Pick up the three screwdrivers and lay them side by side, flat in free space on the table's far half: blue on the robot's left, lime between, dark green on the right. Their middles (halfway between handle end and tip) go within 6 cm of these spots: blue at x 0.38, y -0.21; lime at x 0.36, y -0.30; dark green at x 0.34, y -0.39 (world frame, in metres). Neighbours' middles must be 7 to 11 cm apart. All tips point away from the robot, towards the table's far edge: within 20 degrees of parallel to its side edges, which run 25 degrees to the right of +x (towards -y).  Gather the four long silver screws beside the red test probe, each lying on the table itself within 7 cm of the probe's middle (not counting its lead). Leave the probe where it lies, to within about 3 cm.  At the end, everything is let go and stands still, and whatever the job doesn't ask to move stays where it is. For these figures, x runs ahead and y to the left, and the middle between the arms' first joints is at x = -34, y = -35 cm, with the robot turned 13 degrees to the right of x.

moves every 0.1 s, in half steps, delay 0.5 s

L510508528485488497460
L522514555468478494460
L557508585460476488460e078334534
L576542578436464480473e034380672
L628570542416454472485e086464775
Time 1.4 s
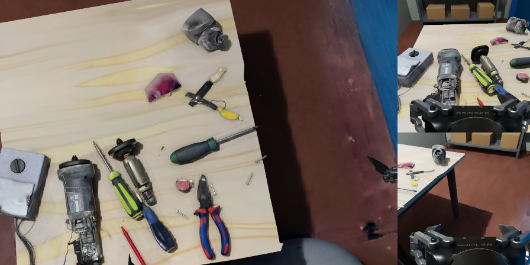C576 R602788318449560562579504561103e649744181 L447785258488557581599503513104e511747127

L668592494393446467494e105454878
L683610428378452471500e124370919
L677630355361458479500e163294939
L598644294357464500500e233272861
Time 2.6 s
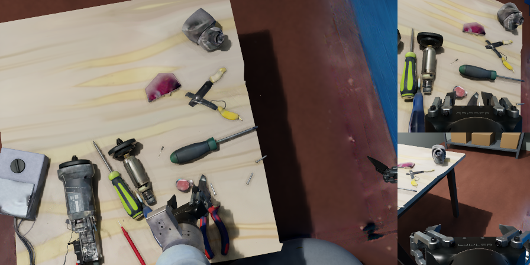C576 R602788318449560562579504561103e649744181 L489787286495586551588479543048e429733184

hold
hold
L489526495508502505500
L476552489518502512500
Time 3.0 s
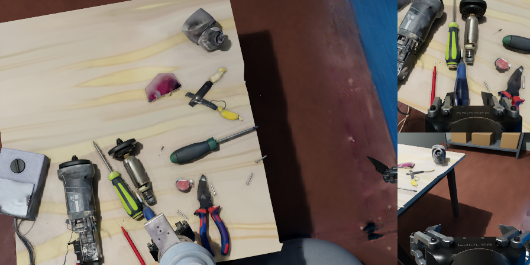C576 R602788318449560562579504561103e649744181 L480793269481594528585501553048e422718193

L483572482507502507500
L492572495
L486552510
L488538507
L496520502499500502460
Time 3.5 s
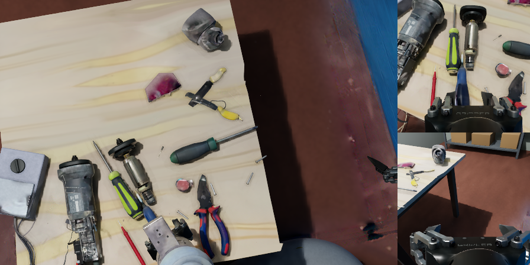C576 R602788318449560562579504561103e649744181 L477795271478591535585500553048e422718191

L498508499499500502460
L501502498500500500464
L500502500500500500468
L500502500500500500468
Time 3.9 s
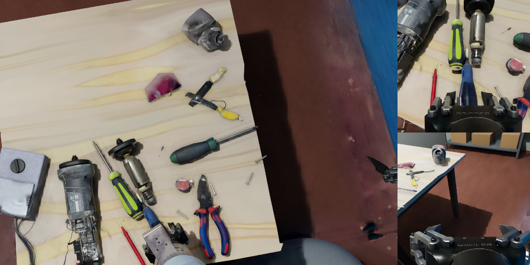C576 R602788318449560562579504561103e649744181 L475807270477590536585501552048e423720188

L499502497500500500468
L498464499
L499428502
L493392522
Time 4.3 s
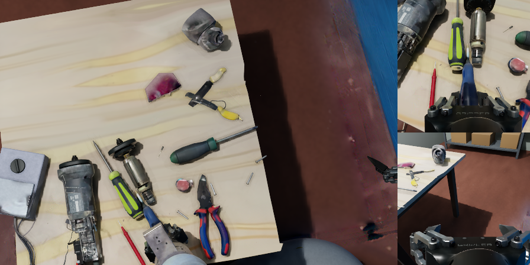C576 R602788318449560562579504561103e649744181 L474808271476590536585501552033e423720189

L488382530
L487420527
L492466519
L499494502
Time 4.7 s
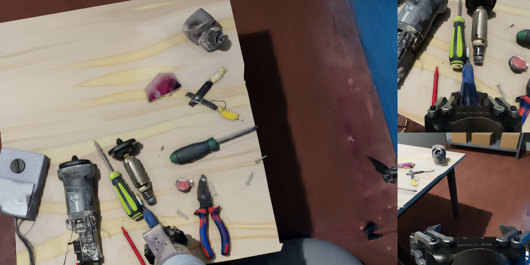C576 R602788318449560562579504561103e649744181 L474805269477591535585502552033e422719188

hold
hold
hold
hold
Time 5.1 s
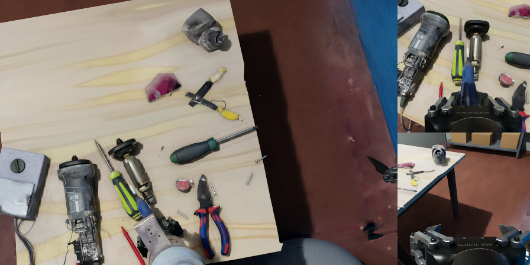C576 R602788318449560562579504561103e649744181 L473788273476590536585501552033e421714188

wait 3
L477486528500504500490
L452472555500508500490
L421474589502510501490
L409486601502512501490
L398496606502510501490
L401498605502510501490
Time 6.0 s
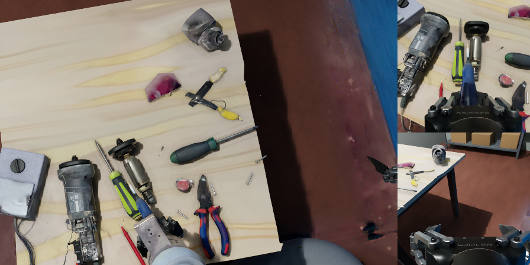C576 R602788318449560562579504561103e649744181 L472787273477590536586501551033e421713188

L403498606502512501490
L403500606500512500490
L399500604500512500490
L396500602499512502490
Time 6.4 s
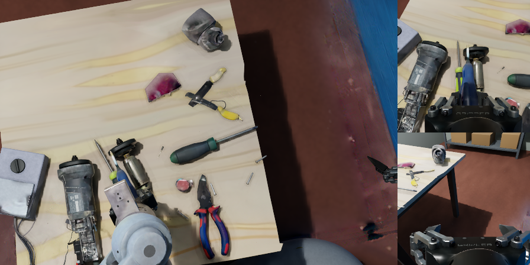C576 R602788318449560562579504561103e649744181 L459784290481591538591501542033e421710189

L384498606500514504490e507350600
L369494611500512507490e522366614
L375530590499508509490e525432605
L399574568500506507490
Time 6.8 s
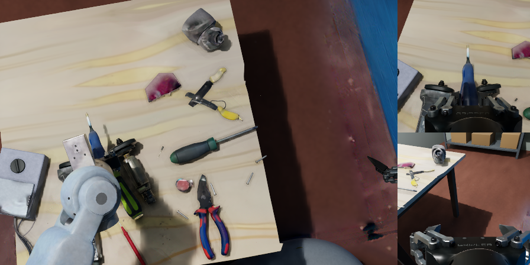C576 R602788318449560562579504561103e649744181 L442784311487590541595500531033e420708198

L448608528
L475610503
L492582495e510520535
L496558495e511506531
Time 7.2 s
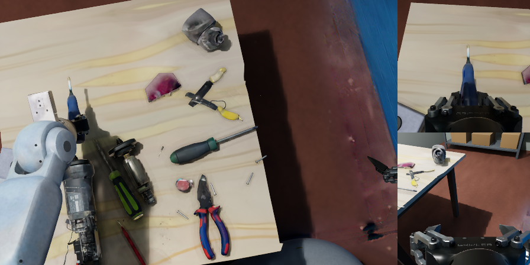C576 R602788318449560562579504561103e649744181 L425785333492590543598499520033e421687216

L495528497499500502514
L496510500499500502514
L498504499498500499512
L498504499e505492508
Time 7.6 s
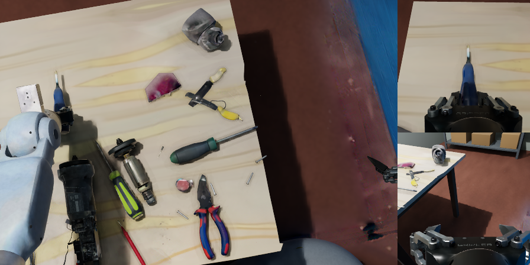C576 R602788318449560562579504561103e649744181 L416803339491590543598501518033e424690228

L498504499e503492507
hold
hold
hold
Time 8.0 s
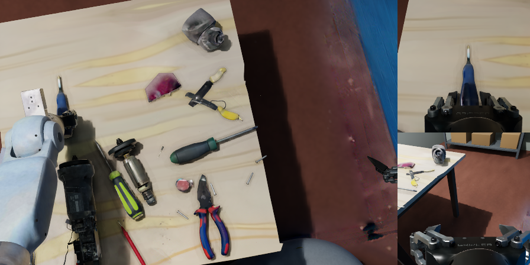C576 R602788318449560562579504561103e649744181 L416808339491590542598501518044e426690231

L502466497
L504430493
L517396485502496501500
L530384472500492500500
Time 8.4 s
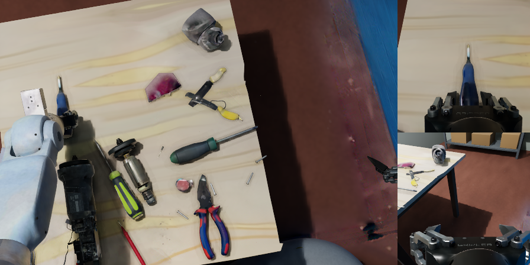C576 R602788318449560562579504561103e649744181 L416808339491590542598501518046e426689231

L563416443499490497500e491446437
L580452421498486499500e491460432
L592490395494484498500
L596498396495484497500
L597502394493484496500
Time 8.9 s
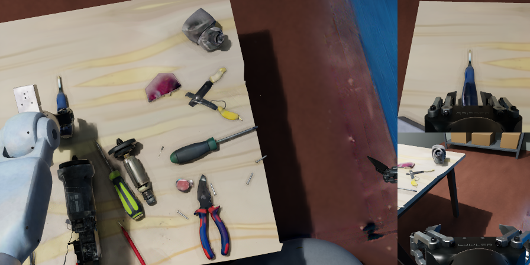C576 R602788318449560562579504561103e649744181 L416794335489591541598502521046e424683225

L596502396493484496500
L592512398496484495500
L592522398496484495500e491536463
L578536410495486497500e491542480
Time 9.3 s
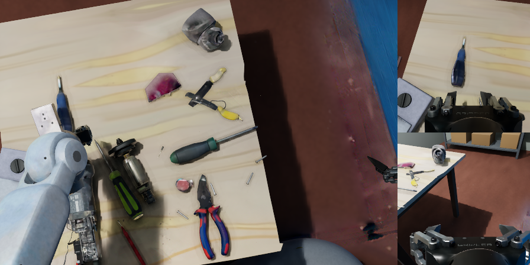C576 R602788318449560562579504561103e649744181 L430785319484591538594502534046e422677212

L569544430496490495500
L537528462
L515512484
L502502497
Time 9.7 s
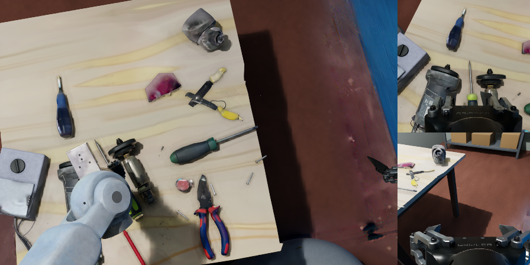C576 R602788318449560562579504561103e649744181 L447786299481593532588502547046e421678203

hold
hold
L499532497500504500500
L498560496500506500500
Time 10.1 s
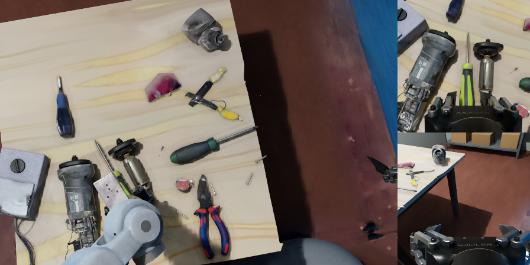C576 R602788318449560562579504561103e649744181 L457792287481594529585501553046e420683201

L495574497
L490570508
L489552510e500526526
L490538505e500524514
L497518505500500500460
L501506503500500500460
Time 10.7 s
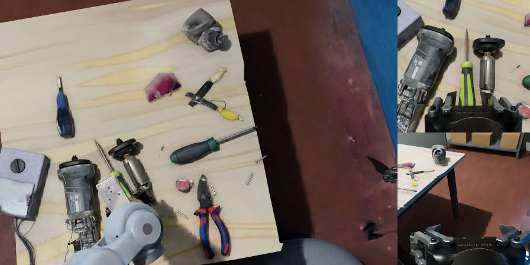C576 R602788318449560562579504561103e649744181 L457799288481593531586501550046e420685203

L501500503500500500466
L501500503500500500470
L499500502500500500469
L499500502500500500469
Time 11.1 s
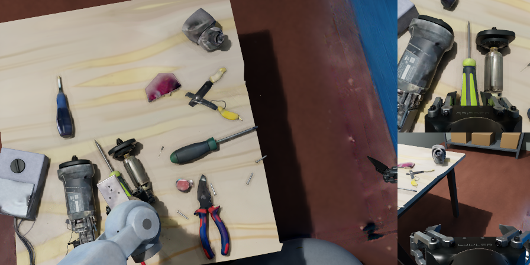C576 R602788318449560562579504561103e649744181 L455808289481594530586501550040e420689208

L499464502
L499426502
L498394506
L500384504e499492440
L498426506e498502458
L503472509504502500471
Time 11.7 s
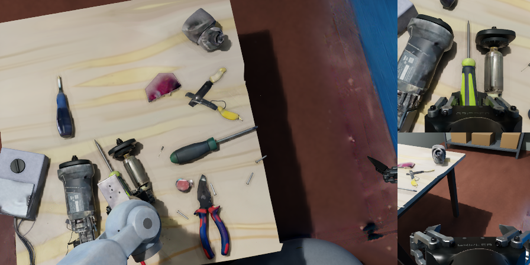C576 R602788318449560562579504561103e649744181 L455808289481594529587502550032e420689207

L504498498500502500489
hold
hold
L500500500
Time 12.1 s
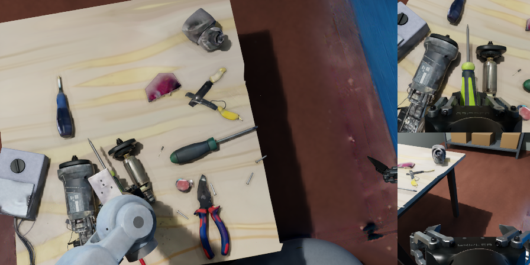C576 R602788318449560562579504561103e649744181 L454790289481594529586502550021e419686199

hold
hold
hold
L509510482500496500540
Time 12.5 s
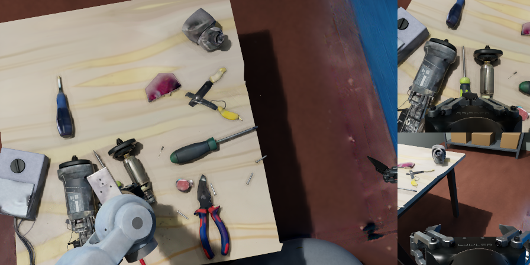C576 R602788318449560562579504561103e649744181 L455788289481594530587502550000e419686198

L518518464500494500540
L524526451498494499539
L524526451498494499520
L515516469498498499508
L509508487
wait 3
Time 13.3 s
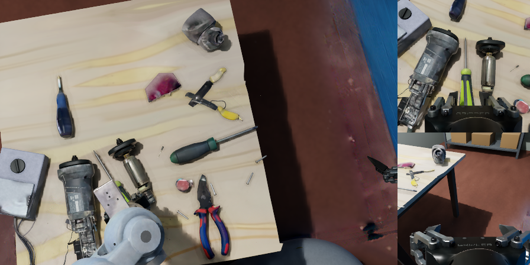C576 R602788318449560562579504561103e649744181 L457791283480593530585501553043e419687196

L498530506
L494558513
L488572511
L485570512
L486552510
L488538507e499522516
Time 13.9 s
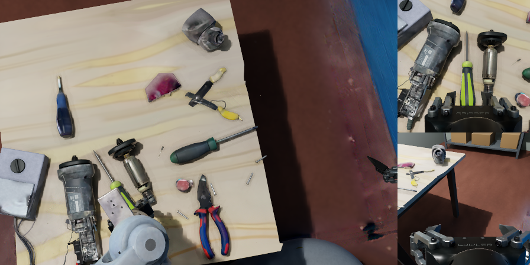C576 R602788318449560562579504561103e649744181 L459793281480593530585501553048e419688196

L494518506498498499460e500518504
L499506502498498499460
L498498503500498500464
L499500502500500500470
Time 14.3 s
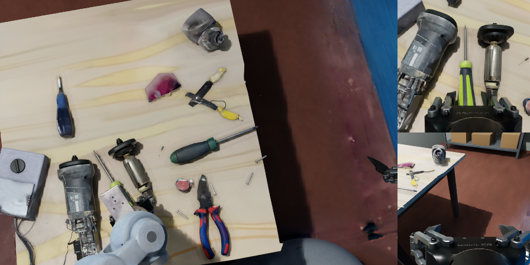C576 R602788318449560562579504561103e649744181 L457805284481593530585501553048e419691202

L499498502500500500470
L499498502500500500470
L499462502
L499426502
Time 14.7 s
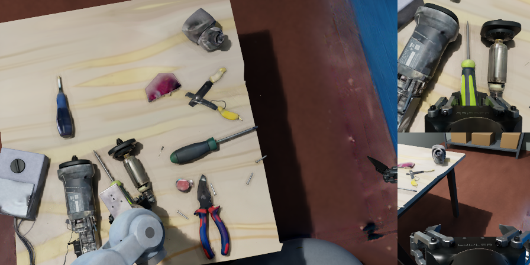C576 R602788318449560562579504561103e649744181 L456809285480594528584501554032e419693204

L501392510
L501382510
L502424511e500498471
L501472510e500510488
hold
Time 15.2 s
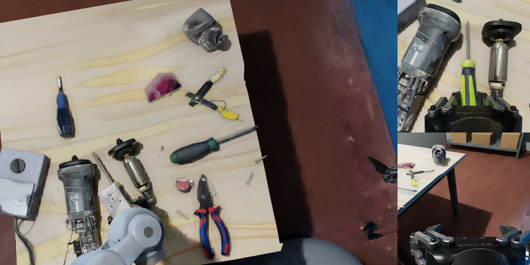C576 R602788318449560562579504561103e649744181 L456805284481594527584502554032e419692202

hold
hold
hold
L487482535500506500490
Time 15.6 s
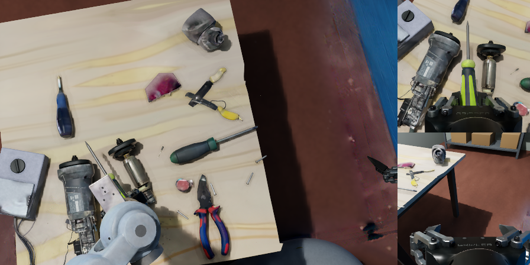C576 R602788318449560562579504561103e649744181 L456788285480594528584501554032e419689195

L476468570500512500490
L459470614503518502490
L451486630503522502490
L445494636502520501490e507508578
L444498635500520500490e512514581
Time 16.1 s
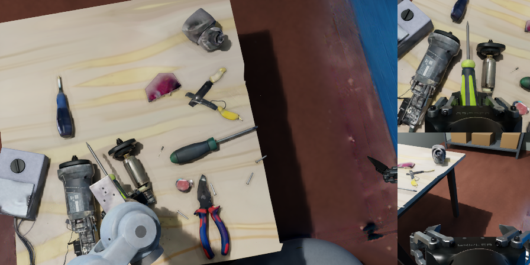C576 R602788318449560562579504561103e649744181 L456788286481594528585501553032e419690196

L445502636501520498490
L444502635502520501490
L448540614502516501490
L444572590500512504490e544486602
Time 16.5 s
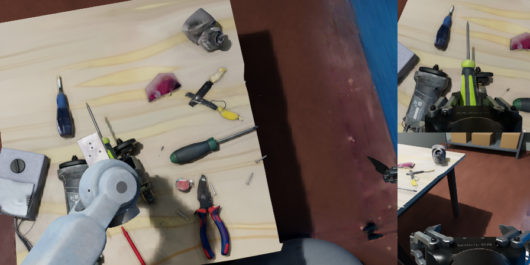C576 R602788318449560562579504561103e649744181 L450784307485594531592502539032e420687208

L460600543498504503490e531518573
L476606515
L491584496
L498560496
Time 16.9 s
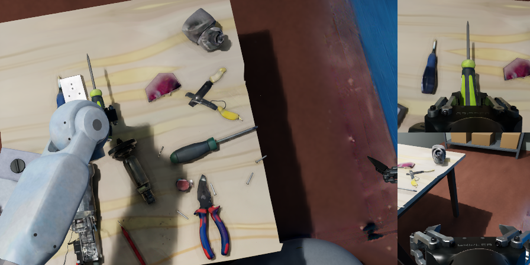C576 R602788318449560562579504561103e649744181 L442785335493594535598499522032e424686226

L496526502500500500517e513492520
L497508501500500500517e513476520
L493496500499500502514
L496498500499500502505
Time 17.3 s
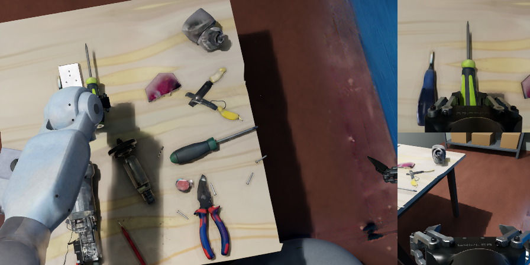C576 R602788318449560562579504561103e649744181 L436803344492593535598501518032e430687240

hold
hold
hold
hold
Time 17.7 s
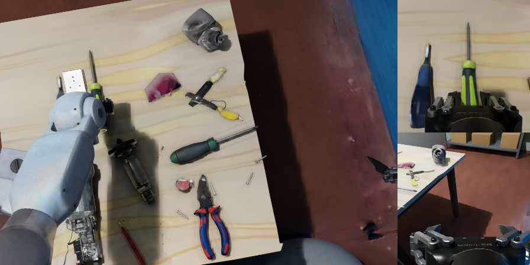C576 R602788318449560562579504561103e649744181 L436808344493594534598501518045e432688243

hold
L503464499500502500500
L504430498
L519396496503514499500
L536386488503526499500
L562414474501544498500e500426464
L582450462501558498500e506434473
L584486447499560502500
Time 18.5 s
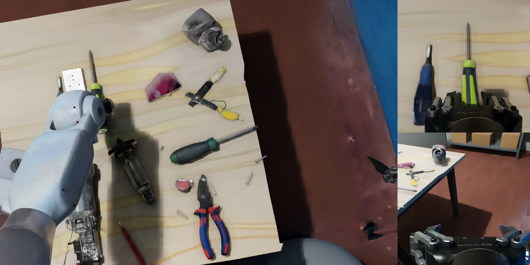C576 R602788318449560562579504561103e649744181 L436805343492594533598502517048e432685242

L586498448500560500500
L588502449498560499500
L585500450498558499500e519460508
L586500451500560500500e528454516
